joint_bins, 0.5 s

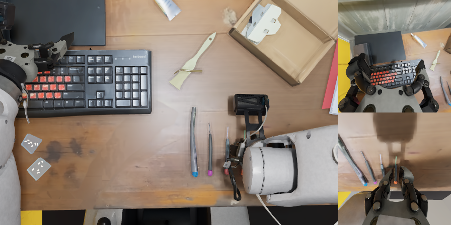R joints 17 -62 -63 -124 81 38 -23, 227 -178 27, 10 0 -99, -1 -100 0, 16. L joints 90 -85 -94 -126 77 -8 -64, 450 240 207, 78 -14 -61, -16 -99 3, 121. Camera 290 -6 858, 1 1 -100, 1 -100 -1

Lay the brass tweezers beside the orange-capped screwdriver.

158 101 122 135 91 118 187 33 128 128 128 128 128 128 128 255
